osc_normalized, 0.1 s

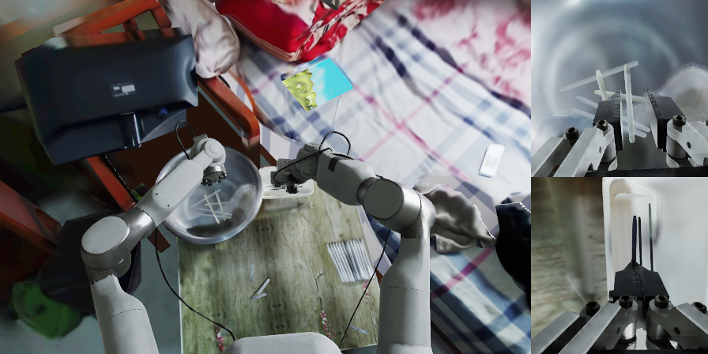R 642 -86 90, 20 19 -96, 98 -2 20, 2. L 654 155 128, 16 5 -99, 27 -96 0, 18. Camera 75 16 1336, 44 -3 -90, -6 -100 0

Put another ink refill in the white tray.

[0.068, -0.038, -0.055, -0.015, -0.012, 0.015, 1.00, 0.000, 0.000, 0.000, 0.000, 0.000, 0.000, 0.61]
